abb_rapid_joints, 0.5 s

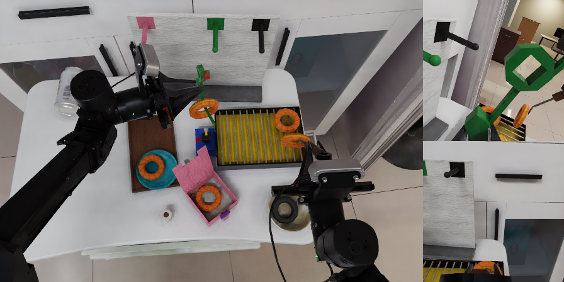R joints 34 68 37 34 28 2, 370 -173 210, 100 5 -4, 5 -100 0, 16. L joints -13 111 87 31 58 -17, 487 43 222, 32 -95 -1, -89 -30 36, 18. Camera 158 12 761, 38 0 -93, 1 -100 0
T_ROB_R: MoveAbsJ [33.6,68.0,37.4,33.5,28.2,1.7], vmax, fine, tool0;
T_ROB_R: g_MoveTo 15.5;
T_ROB_L: MoveAbsJ [-13.0,110.8,86.8,31.3,58.1,-17.0], vmax, fine, tool0;
T_ROB_L: g_MoveTo 17.7;

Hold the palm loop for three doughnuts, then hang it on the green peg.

T_ROB_R: MoveAbsJ [45.2,66.5,50.8,17.4,33.4,2.2], vmax, fine, tool0;
T_ROB_R: g_MoveTo 0.0;
T_ROB_L: g_MoveTo 0.0;
